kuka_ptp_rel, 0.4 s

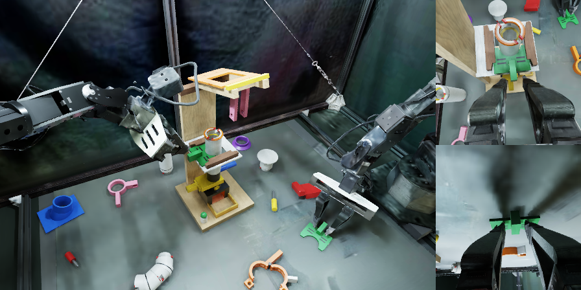R joints -23 -7 68 74 20 70, 25 -204 16, -18 47 -86, -94 -34 1, 22. L joints 39 -3 18 -37 42 54, 215 62 221, 3 -70 -71, -100 -6 2, 19. Camera -225 189 633, 67 -32 -67, -42 -91 1

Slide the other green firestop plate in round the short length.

R: PTP_REL {A1 0.02, A2 0.11, A3 0.20, A4 0.56, A5 0.01, A6 -0.62}
R: GRIP(21.6)
L: GRIP(19.2)
